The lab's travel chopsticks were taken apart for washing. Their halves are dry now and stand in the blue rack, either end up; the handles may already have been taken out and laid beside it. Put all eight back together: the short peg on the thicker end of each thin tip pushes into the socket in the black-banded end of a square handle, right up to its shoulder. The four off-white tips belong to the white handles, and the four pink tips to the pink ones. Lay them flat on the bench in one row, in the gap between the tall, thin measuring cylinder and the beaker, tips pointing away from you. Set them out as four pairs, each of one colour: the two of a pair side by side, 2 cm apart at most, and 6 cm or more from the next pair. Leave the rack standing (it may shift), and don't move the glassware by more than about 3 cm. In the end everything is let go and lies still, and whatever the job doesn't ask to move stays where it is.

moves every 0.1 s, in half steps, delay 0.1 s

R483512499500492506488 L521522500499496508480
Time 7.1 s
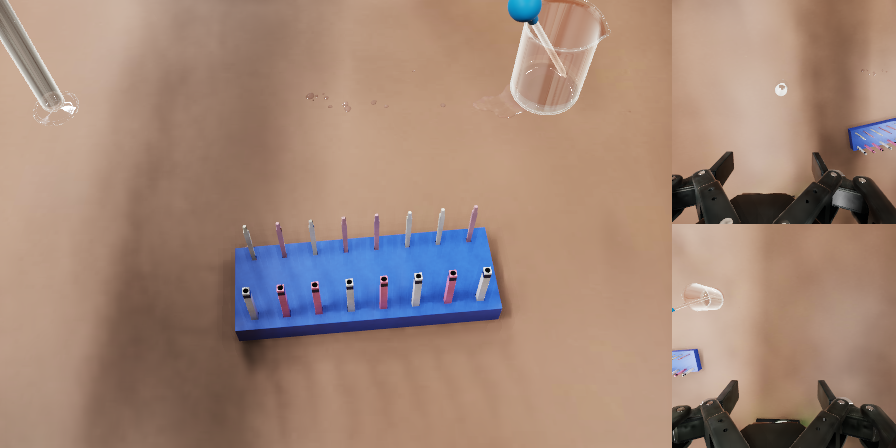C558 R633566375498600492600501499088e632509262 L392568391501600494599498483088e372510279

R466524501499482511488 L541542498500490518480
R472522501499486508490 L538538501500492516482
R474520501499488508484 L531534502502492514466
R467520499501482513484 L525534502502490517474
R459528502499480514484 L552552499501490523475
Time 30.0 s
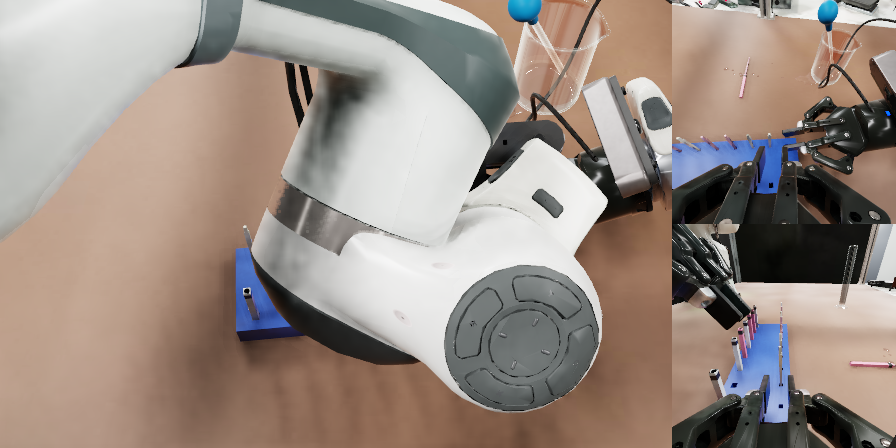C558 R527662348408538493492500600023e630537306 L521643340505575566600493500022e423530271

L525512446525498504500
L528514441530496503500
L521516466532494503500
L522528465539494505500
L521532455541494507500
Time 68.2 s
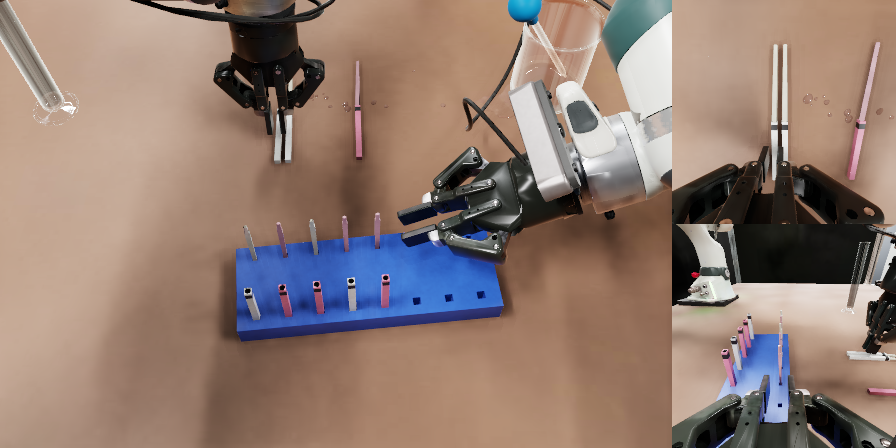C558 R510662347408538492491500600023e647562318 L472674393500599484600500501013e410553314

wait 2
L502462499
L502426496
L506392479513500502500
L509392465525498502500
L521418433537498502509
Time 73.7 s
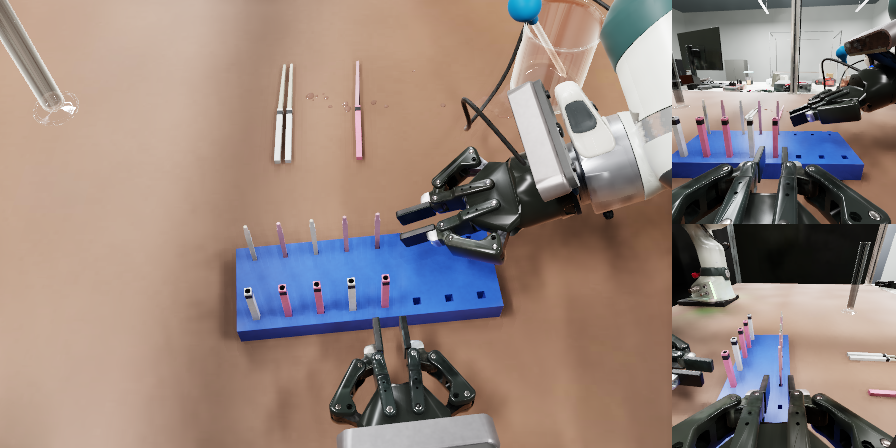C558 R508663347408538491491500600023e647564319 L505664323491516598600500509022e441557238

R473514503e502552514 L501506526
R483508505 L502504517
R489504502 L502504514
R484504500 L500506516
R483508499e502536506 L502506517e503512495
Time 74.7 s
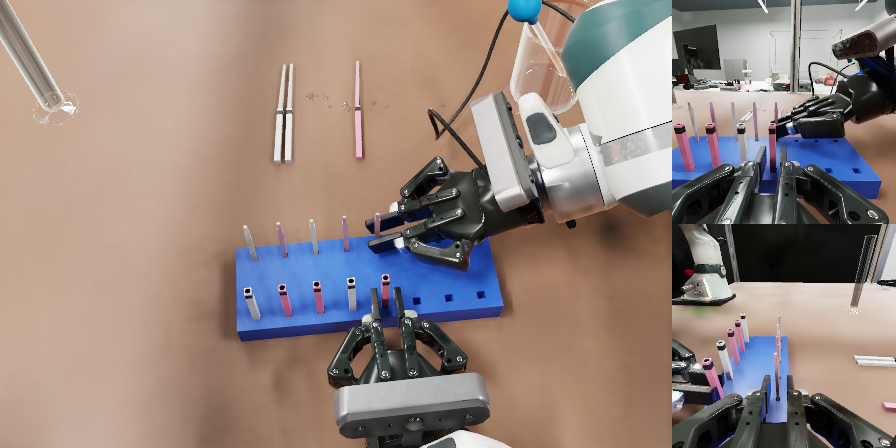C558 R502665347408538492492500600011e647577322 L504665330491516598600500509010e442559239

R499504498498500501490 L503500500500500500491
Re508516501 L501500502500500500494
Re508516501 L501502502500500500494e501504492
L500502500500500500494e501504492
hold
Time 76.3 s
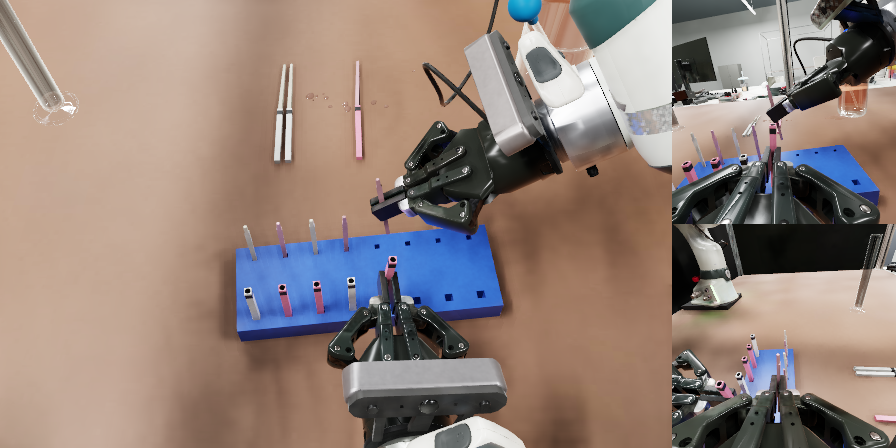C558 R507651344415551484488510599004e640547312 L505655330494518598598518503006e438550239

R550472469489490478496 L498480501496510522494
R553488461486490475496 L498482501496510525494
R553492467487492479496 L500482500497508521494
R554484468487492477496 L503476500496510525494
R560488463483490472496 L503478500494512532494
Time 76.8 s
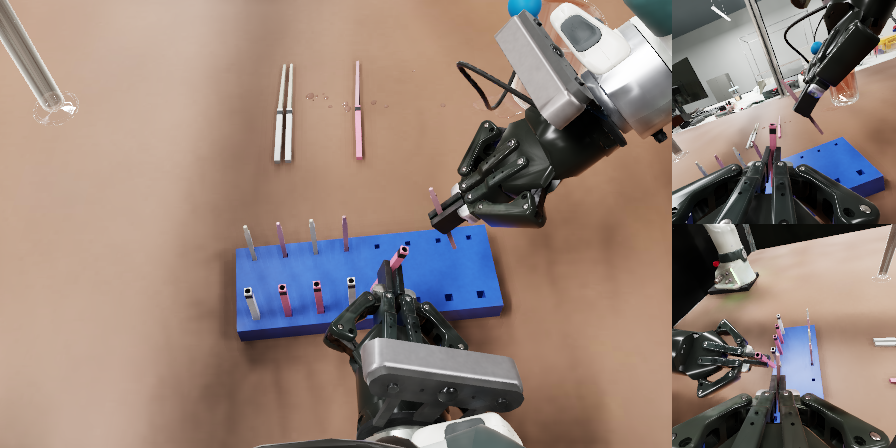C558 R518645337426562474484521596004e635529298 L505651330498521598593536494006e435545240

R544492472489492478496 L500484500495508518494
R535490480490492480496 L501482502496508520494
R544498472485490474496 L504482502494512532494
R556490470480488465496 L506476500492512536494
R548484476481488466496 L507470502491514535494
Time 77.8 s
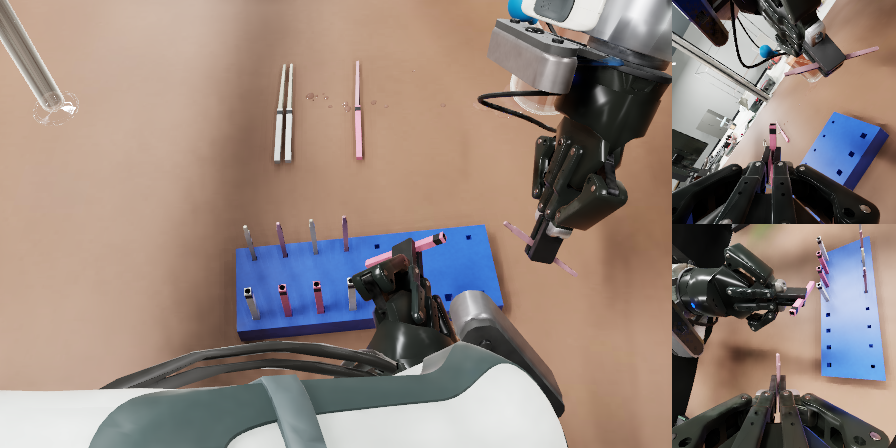C558 R539639324475578443488556582004e625522289 L510640330503534594550581469006e427533246

R527498492482488465496 L509480498494512535494
R522498491482488465496 L509484498492512536494
R522498491481490466496 L511486498492512536494
R514498495481490466496 L513490499491512535494
R506498500484490466496 L511494498492512534494
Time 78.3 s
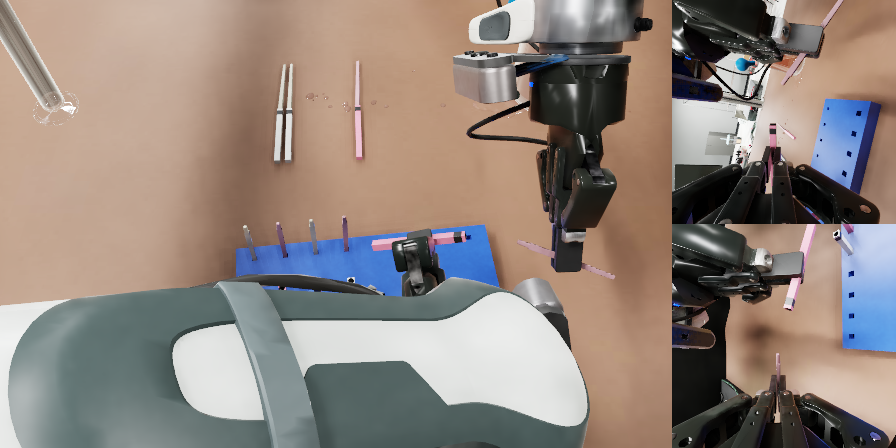C558 R544638321504571429500571571004e618531299 L513636329502542591517590459006e424530249

R503500503490492480496 L506498498496508520494
R500500503490492480496 L506498498496508520494
R504498505486492472496 L507500496495512531494
R492502507487492477496 L511498498496506522494
R487508509495496488496 L513496499498502510494
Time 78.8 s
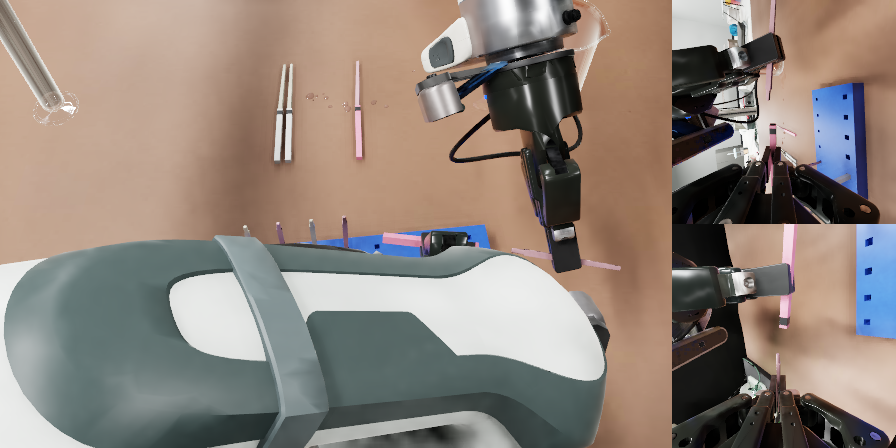C558 R542637321522561424509576564004e610542306 L515636328500546589494589454006e424530250

R504498507 L507500499e504504510
R511494504
R510502499 L498498504
R509506498 L498496501
R506502500 L499496498
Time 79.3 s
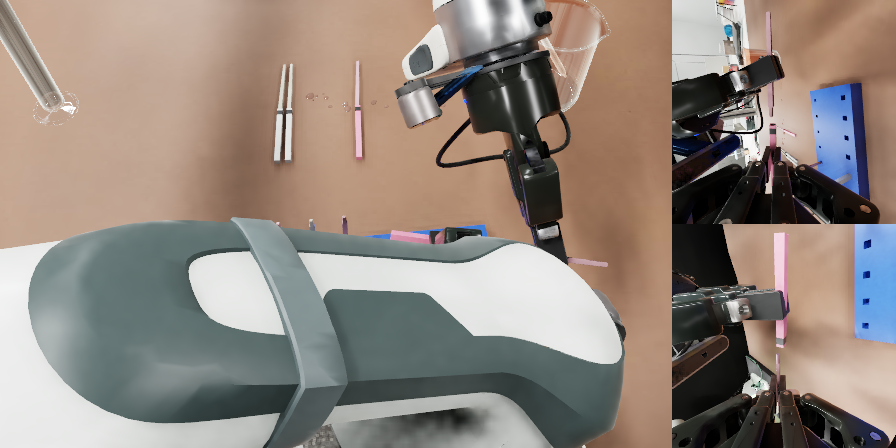C558 R541637322525560424511577563004e606546308 L517637328500546589491588454006e425531252

hold
hold
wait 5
L509500498
L514500495
L517500495
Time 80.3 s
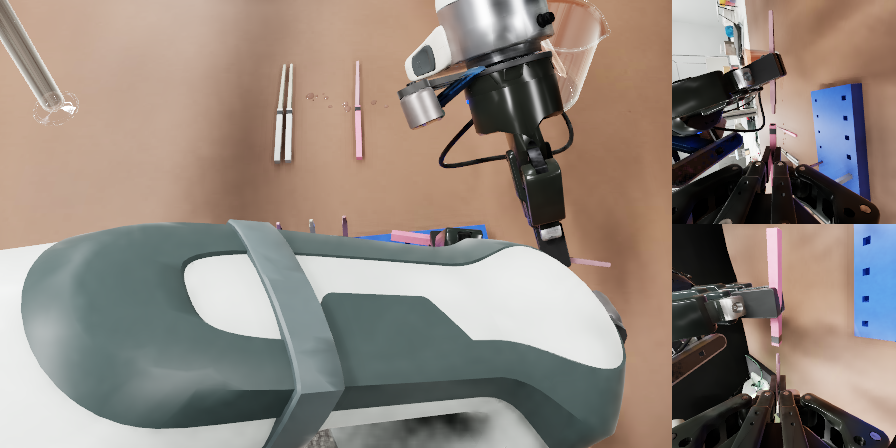C558 R541637322525560424511577563004e606546308 L517636328500546589492588454006e425531252

L513504499
L513504499
L516502497
L517502495
L519502497
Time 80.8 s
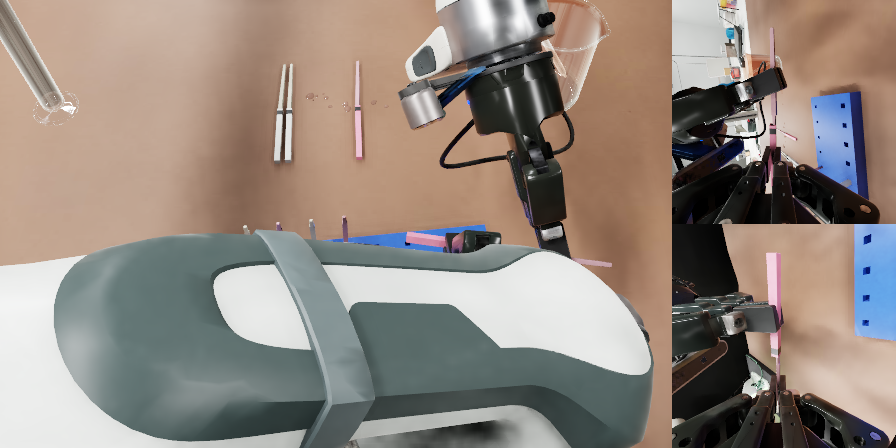C558 R542637322525559423511577563004e607546308 L520636328499546589491589454006e427532251

R496500501 L516502497
R493500501 L519502497
R493500501 L522502494
R493500501 L522502494
R492500499 L520502496
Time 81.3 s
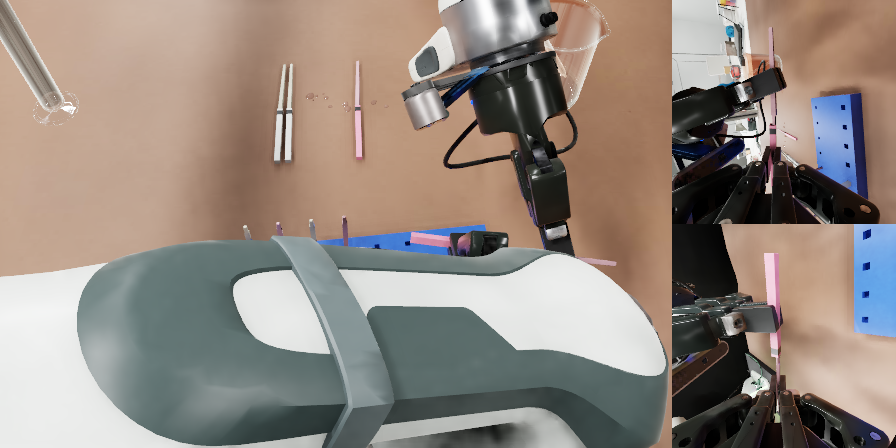C558 R543637322526559424511577563004e607546308 L521636328498545589492589455006e428533251

R489500499 L514502495
R489500499 L510502496
R489500499 L510502496
R489500499 L512502495
R492500499 L513500497
R492500499 L513500497
R492500499 L513500497
R492500499 L513500497
L506500498
hold
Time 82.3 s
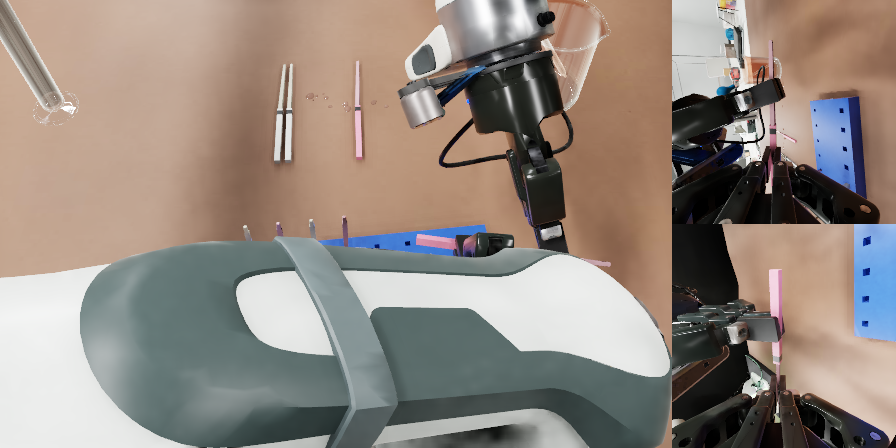C558 R541637322525560424511577563004e607546308 L522636327499546589491588454006e428533251

hold
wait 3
R498500501500500500518
R498498501500500500518
R494482524503502503518
R492462545502502506508 L494502502
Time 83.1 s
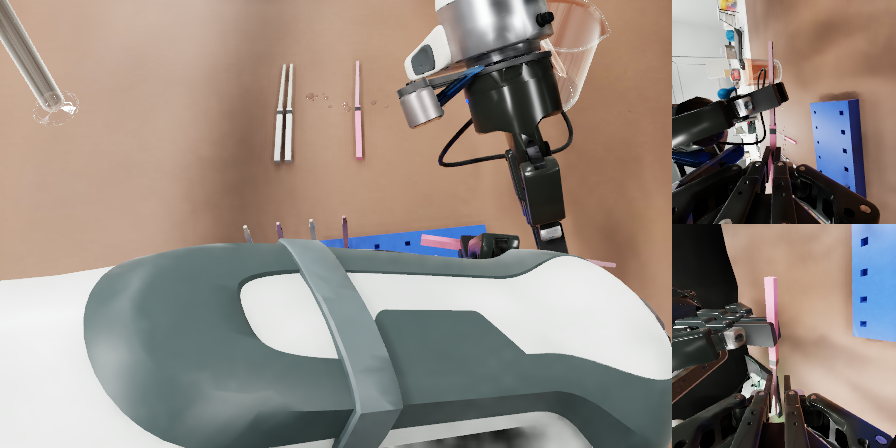C558 R541637323524560424511576564022e608544307 L523636327500546589491588454006e427533252

R517460538507506517500 L467500511493490495494
R547476514513508526500 L441496518487480488494
R547494493510508520500 L448494514488486492494
R536494487508506515500 L452496513488488492494
R520500490505504514500 L442502513487480488494
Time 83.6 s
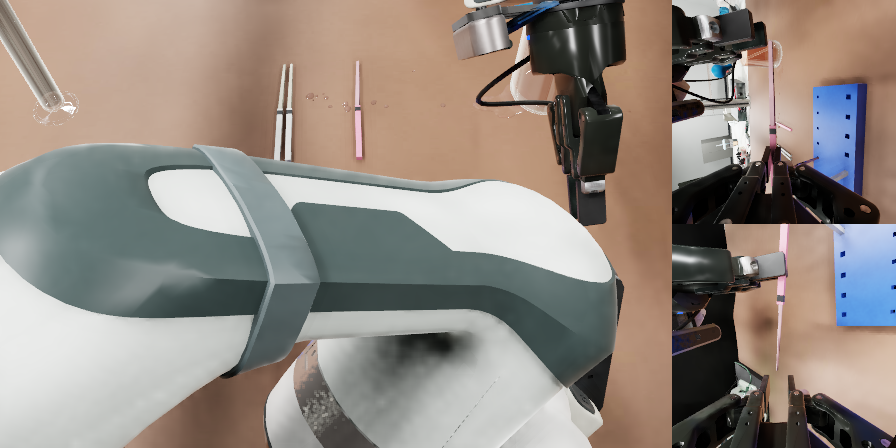C558 R547631329510569428503572569023e617535302 L514635330494553585502585447006e423529254

R529502490506504513500 L444500515486482491494
R532496493508504515500 L453502528485484489494
R517504495509504516500 L455514537484480488494
R514508495508506512500 L461516537486484491494
R511508498506506513500 L473516542487484488494
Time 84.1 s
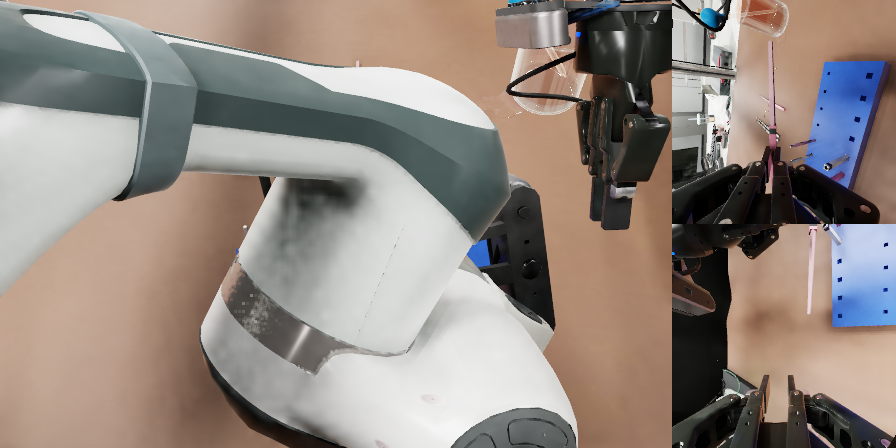C558 R554632329496574433497567574023e624526295 L500637339485565575522576439006e418524260

R501510502509504516500 L480522544485480486494
R503510500508504515500 L484524546486482491494
R490510501508504515500 L492528552485484489494
R470510505509506516500 L498530547484480488494
R471512504506506513500 L500526545486484491494
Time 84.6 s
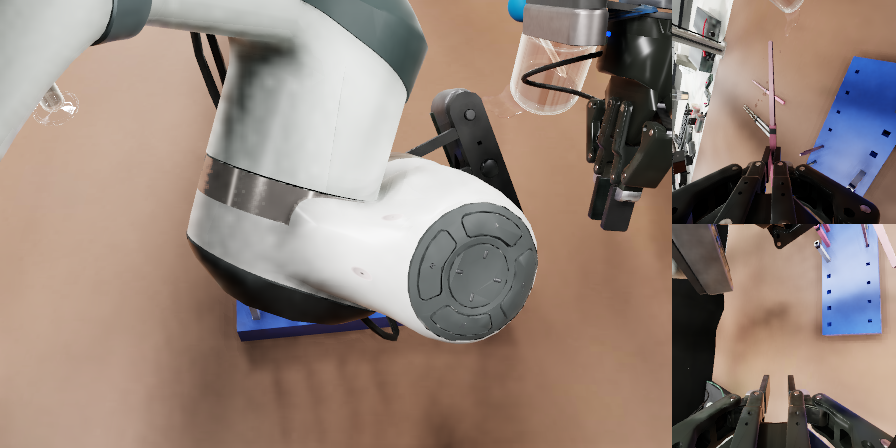C558 R552635331484577439491561579023e627523291 L496642350481574564539566436006e419526266

R476510503506504513500 L500528551486484491494
R473510508509504516500 L501530547485480486494
R473510505506504513500 L501526547487482488494
R474512501506504513500 L501528552485484489494
R470510508507506517500 L503530546484480488494
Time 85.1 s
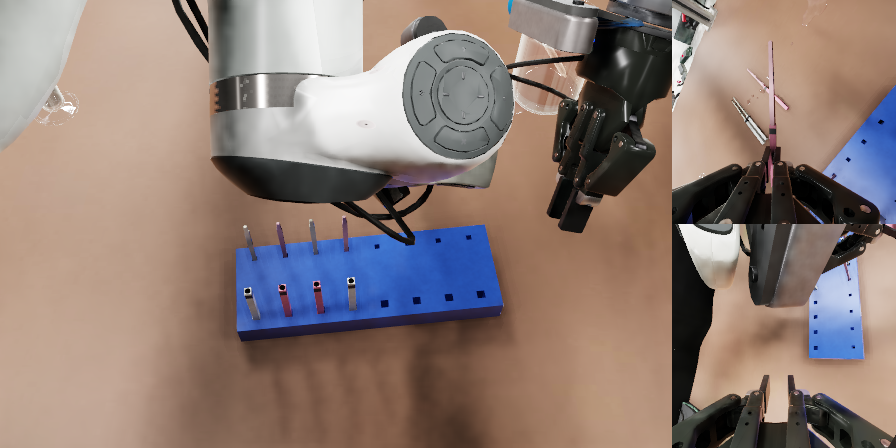C558 R543638334470578445487553584023e628522291 L495650364480584550558552437006e423532276

R473510505508506515500 L503526546486484491494
R473512503508504515500 L500526551486484491494
R464512508509506519500 L504528547482478486494
R474510504506506513500 L502522541486484491494
R476512506506504513500 L500522543485484489494
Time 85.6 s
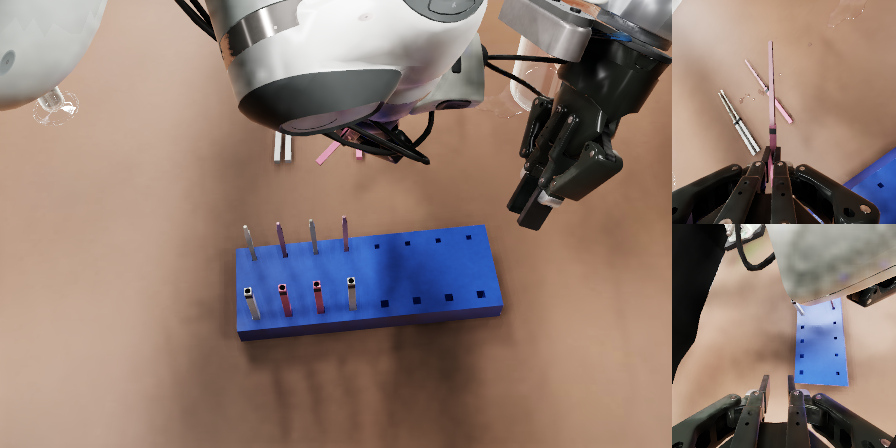C558 R536641336457577453485545588023e629523292 L494656377481591536572538442006e424539286

R461510510509504519500 L507522532482476486494
R454518511510508523500 L501524547480472483494
R458522510510508523500 L498526549480474483494e486542563
R458514510511508522500 L505522530478474482494e484538554
R455512510511506522500 L505516527478474482494
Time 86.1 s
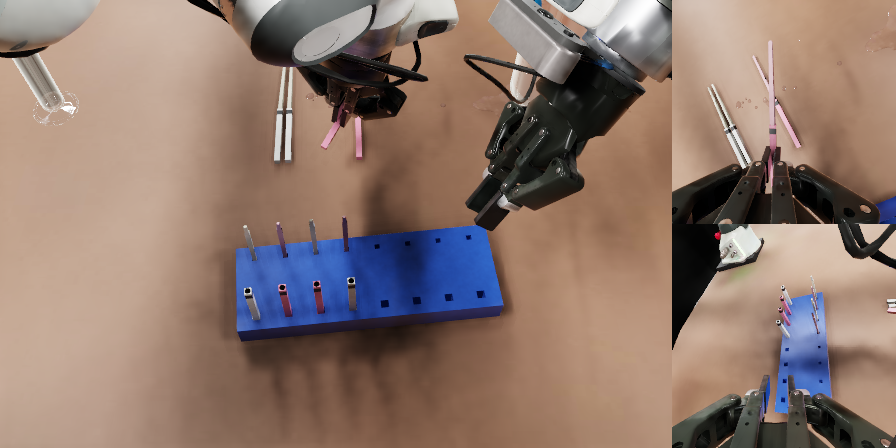C558 R525645341440571464483533593023e632528297 L494663388490598515589516458006e422549300

R455514510511506522500 L503518524480474483494
R457514511510508523500 L505522517478474484494
R458514513510508523500 L506520510478472484494
R458514510513508523500 L504518510478472482494
R457514511513508523500 L504518505481474482494
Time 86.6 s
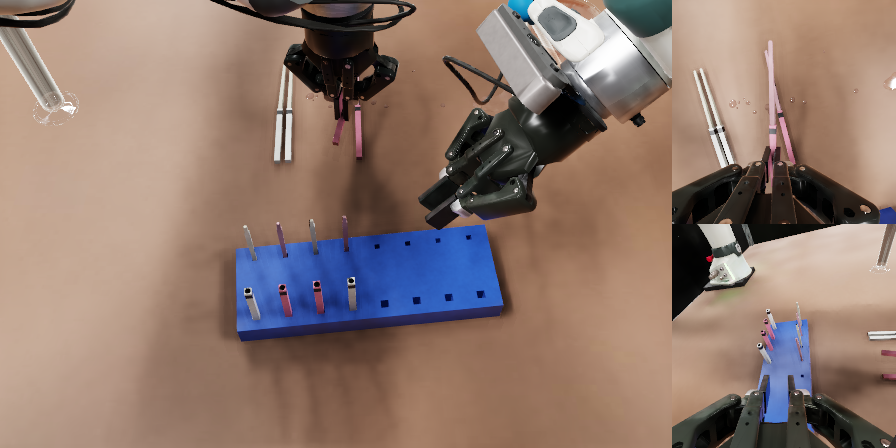C558 R514650344425561475484520597023e637539307 L494668392504600495598495482006e418557310

R457516511511508522500 L504518502480474483494
R463522509510506523500 L507516499482478486494
R470522508510506523500 L504514499487484488494
R484514503508506515500 L504506499493492492494
R487508503508504512500 L504506499
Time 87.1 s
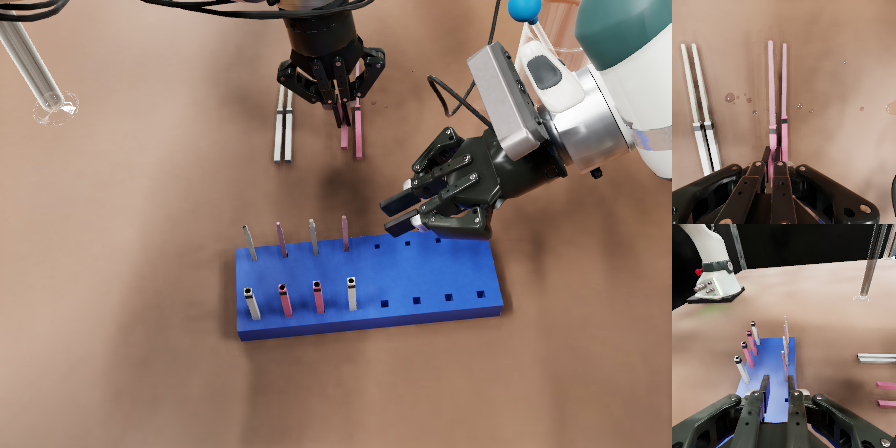C558 R506657346414549484487509599023e643557316 L494671393516597484599483500006e415561315

R484504500506502510500 L503508497
R484512500505504512500 L502510499
R494510502504504510500 L501506502
R494500502504504507500 L503504500
R494500500504502507500 L503506500
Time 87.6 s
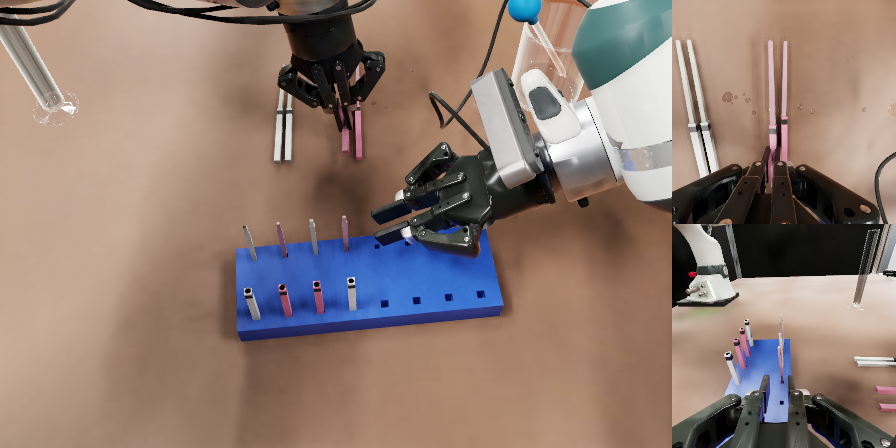C558 R503660347410542489490504599023e648571320 L494673392517597484599483500006e415562316

R493506498504502507500 L503508500
R496508501505502509500 L501508502
R495502504504502507500 L501506502
R496494501 L501502502500500500514
R497492503 L501500502500500500507
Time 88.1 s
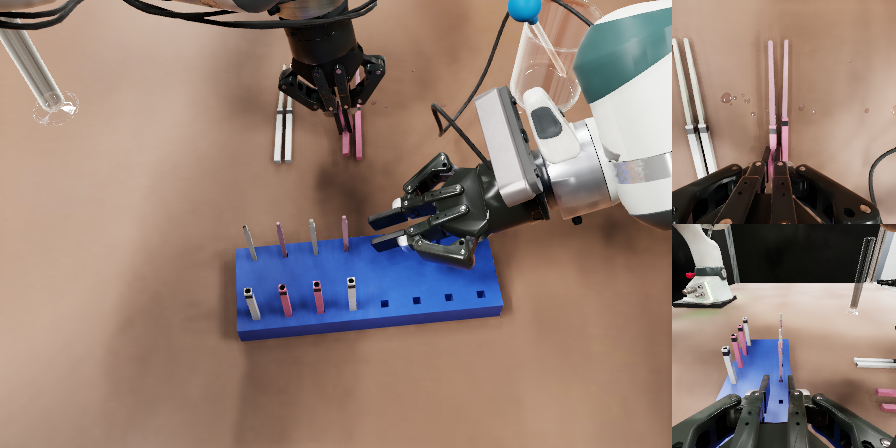C558 R502663346408538492492501600023e651580321 L494674392517597484599483500006e415562316

R497490503 L501500502500500500506
R498494501
R500494500
R498494501
R500494500
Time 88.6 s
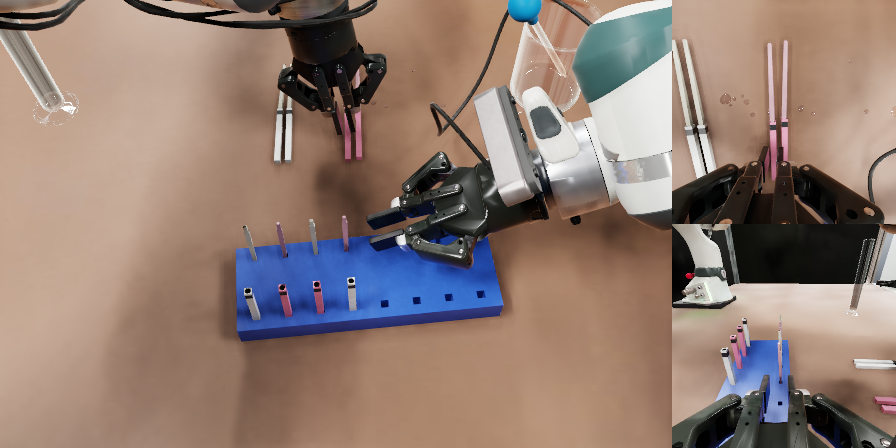C558 R502663347408538492492501600023e651580321 L495674393517597484599483500013e415563316

hold
hold
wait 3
L500464497
L500426494
L497394479513498502500
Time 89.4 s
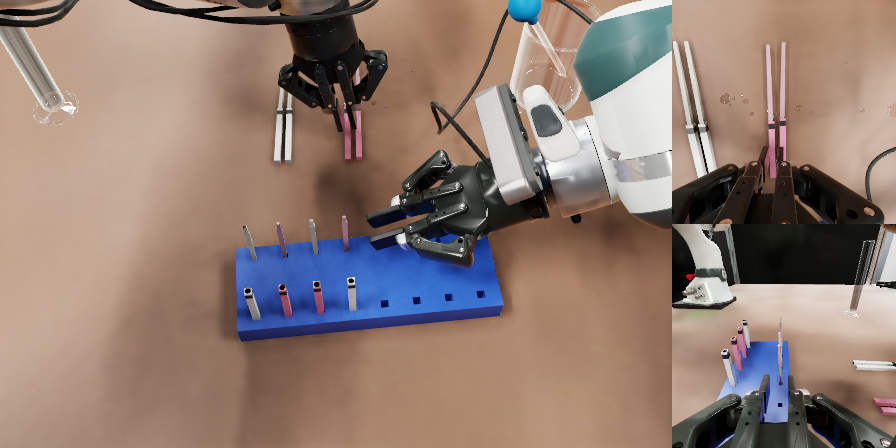C558 R502662347408538492491501600023e651580321 L495667393518597484598482500013e414557312

L491396465527496506500
L491422439538494507509
L489436424539494505509
L486464424534496505507
L485480428528496505500
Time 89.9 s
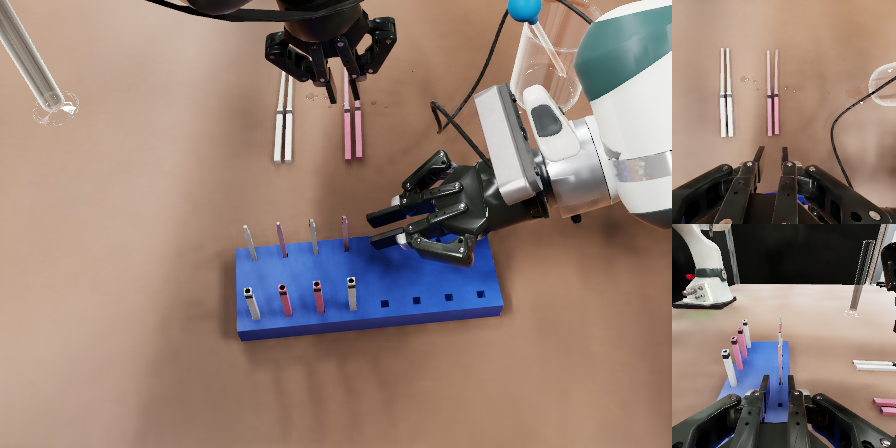C558 R502662346408538492491501600023e652580321 L494646378513598513599487500022e411532294

L490490440527496503500
L491492436527496503500
L489494430528496505500
L487496431528496505500
L490498431527498503500
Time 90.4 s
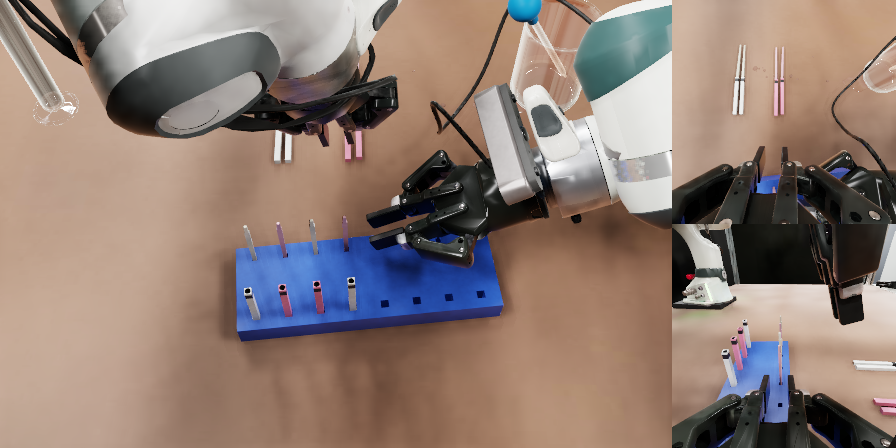C558 R502662346408538492491501600023e652580321 L493644362509593537600490501022e410522277

L490498431527498503500
L490498434527496503500
L492500430528496502500
L490500431527498503500
L490500431527498503500
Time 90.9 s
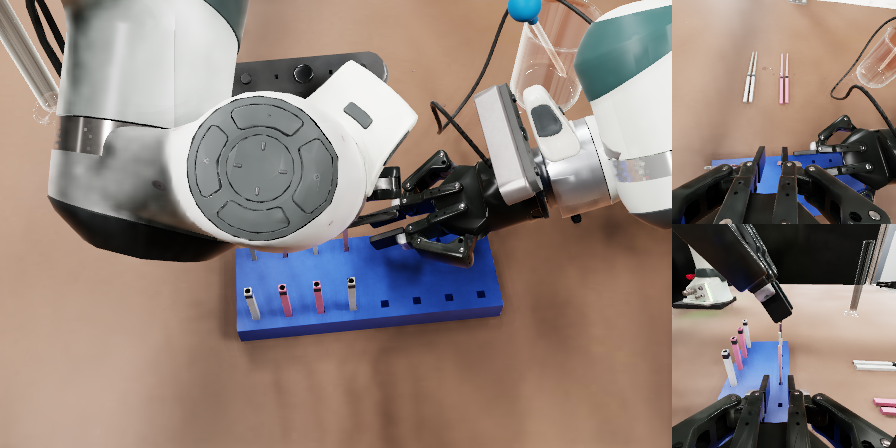C558 R502662346408538492491501600023e652580321 L492644344505581558600493501022e410519262

L489502433528496505500
L490506431532496503500
L492508446524498503500
L495516451527498503500e519512467
L492518454532496503500
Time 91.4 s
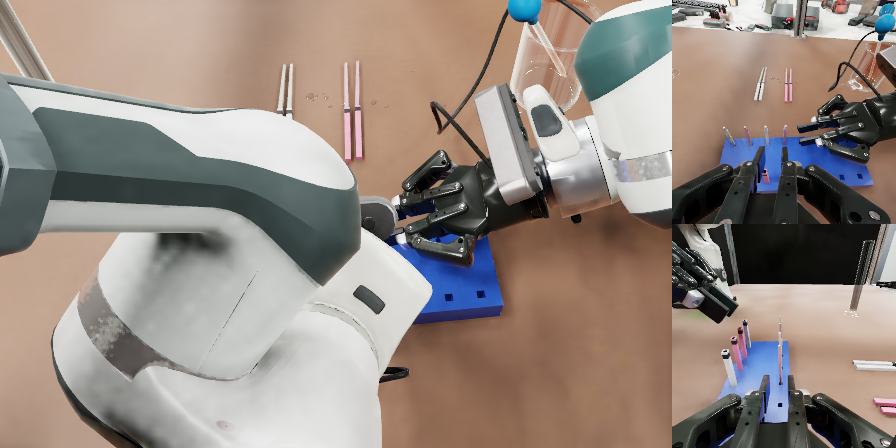C558 R502662346408538492491501600023e652580321 L490645329500564576600496504022e413521249

L495526446539496505500
L499534448539496505500
L498534470538494504500
L497532479537494505500
L500528482538496507500
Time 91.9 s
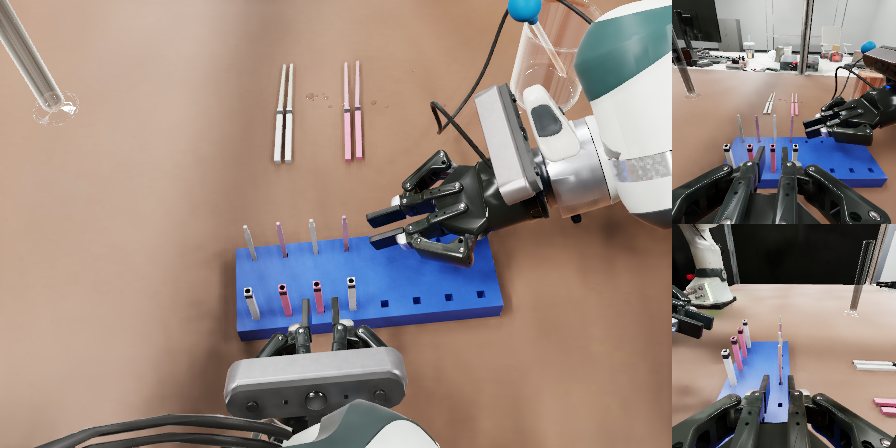C558 R502662346408538492491501600023e652580321 L489652319494532594600499507022e424534235

L500530484538496507500
L496530493521496503500
L497528497
L497516505
L497518508e504514489
